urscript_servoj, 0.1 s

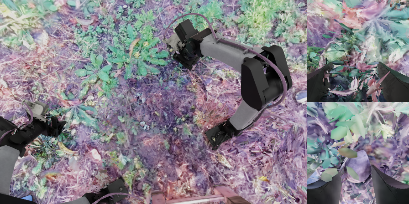R joints 4 110 71 -40 4 -23, 354 -308 182, 20 -5 -98, 43 -89 13, 45. L joints 19 109 64 -25 40 59, 390 352 213, 46 -53 -71, -74 -67 2, 73. Camera 145 -12 940, 16 -7 -99, -46 -89 -1
servoj([0.0758, 1.9239, 1.2397, -0.6943, 0.0634, -0.3957]) # right
rq_move(124) # right
servoj([0.3249, 1.9020, 1.1192, -0.4320, 0.7061, 1.0261]) # left
rq_move(42) # left

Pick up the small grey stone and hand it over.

servoj([0.0743, 1.9320, 1.2365, -0.6941, 0.0827, -0.3929]) # right
rq_move(255) # right
rq_move(160) # left
